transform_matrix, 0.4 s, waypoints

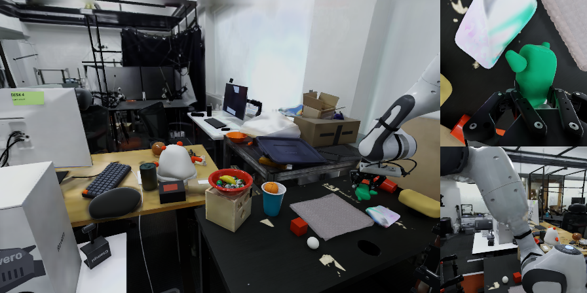R 470 -465 71, 6 -12 -99, 87 49 0, 44. Camera 239 595 597, 72 -60 -35, -64 -77 0
matrix: -0.482 0.874 0.061 0.470 0.866 0.486 -0.117 -0.465 -0.132 -0.003 -0.991 0.071; gripper: 0.044

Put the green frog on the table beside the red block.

matrix: -0.465 0.883 0.065 0.481 0.874 0.469 -0.125 -0.455 -0.140 -0.002 -0.990 0.110; gripper: 0.005
